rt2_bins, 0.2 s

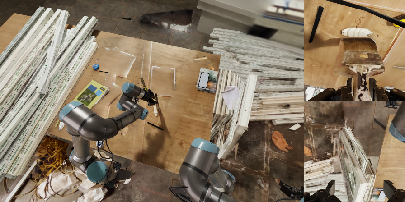R 197 -595 522, 48 1 -88, -1 100 0, 88. L 598 149 207, 22 -59 -77, 94 35 0, 35. Camera 60 33 1358, 41 11 -90, 27 -96 0

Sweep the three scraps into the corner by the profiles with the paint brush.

0 128 128 128 128 128 128 0 125 137 129 128 128 131 255
